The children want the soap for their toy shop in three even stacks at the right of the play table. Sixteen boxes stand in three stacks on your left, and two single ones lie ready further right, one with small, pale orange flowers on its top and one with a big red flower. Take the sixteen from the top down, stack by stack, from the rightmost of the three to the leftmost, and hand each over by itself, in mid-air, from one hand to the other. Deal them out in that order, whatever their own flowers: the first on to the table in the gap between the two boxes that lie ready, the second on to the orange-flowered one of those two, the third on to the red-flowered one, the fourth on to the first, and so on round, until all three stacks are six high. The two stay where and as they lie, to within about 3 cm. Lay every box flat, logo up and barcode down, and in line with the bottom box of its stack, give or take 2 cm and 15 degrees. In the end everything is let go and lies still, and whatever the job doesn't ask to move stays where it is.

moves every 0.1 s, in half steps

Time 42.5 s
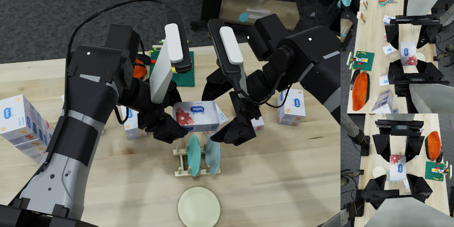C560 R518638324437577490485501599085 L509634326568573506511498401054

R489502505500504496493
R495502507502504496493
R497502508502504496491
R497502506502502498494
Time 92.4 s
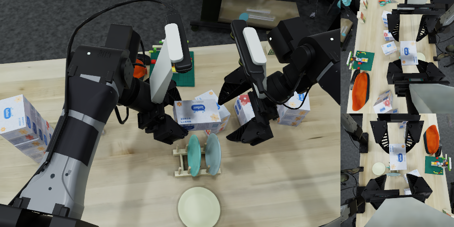C560 R528639325436577492489501599084 L509634326568573506511498401059

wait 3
R492496501500498498500
R482494502
R463488506500496496500
R449492506498496496500
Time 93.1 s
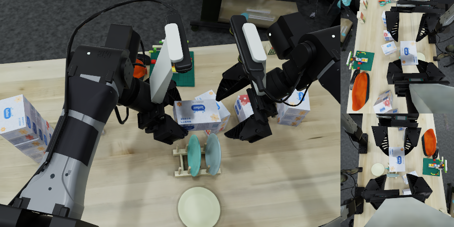C560 R525636325436576494487497599084 L509634326568573506511498401059

R447502502495498493500
R456508501493502493500
R469510505495504493500
R477510507497506494500
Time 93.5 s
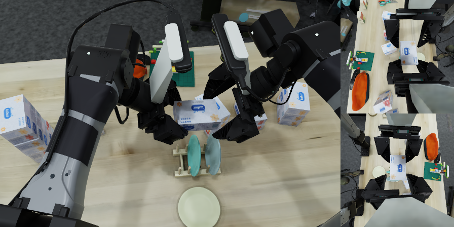C560 R519635324436576491485500599084 L509634326568573506511498401059

R487512509497506494494
R491512509497504494494
R493512509499504494491
R493512509499504494493
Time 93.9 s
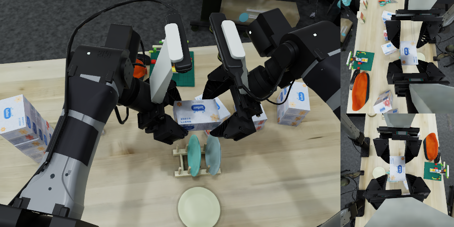C560 R518635324436577491486500599074 L509634326568573506511498401059

R495512507499502494467
R495512509499502494470
R496508504498502496484 L498500504
R496508504498502496487
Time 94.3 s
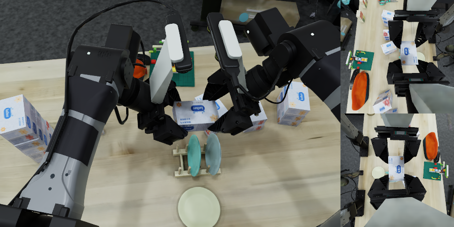C560 R518636325437577492486500599055 L509634326567574506511498401059

R498508502496502498488 L502500502502500498522
R498506502498502498488 L502500502502500498522
R500504502 L502500500500500498515
R500494498 L500502496
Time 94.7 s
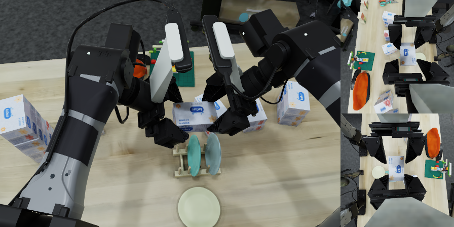C560 R517638326440579491488502599055 L509634326568573507511499401080

R506490499 L489498495
R512492499 L477496493
R528496501502500504490 L451494490500492500500
R544498503502502504490 L422492497502482500500
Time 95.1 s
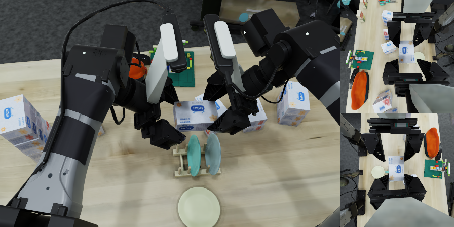C560 R519638327440579492489502599055 L506634326568573507513498401080

R555506508502518502490 L402498497504460498500
R558510507502530502490 L396506490502442498500
R556508506502546500490 L398516490498428496500
R557510509500558498490 L398526492493418495500
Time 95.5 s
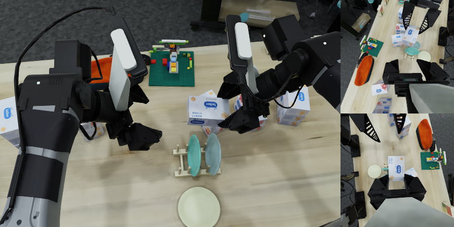C560 R527641331439579505506499600055 L489633327564570532540505409080

R557518513494566495490 L396542496489412495500
R557530515491570495490 L391552500485408494500
R556538520489572495490 L389560503485406492500
R558542521489574495490 L389564505485404492500
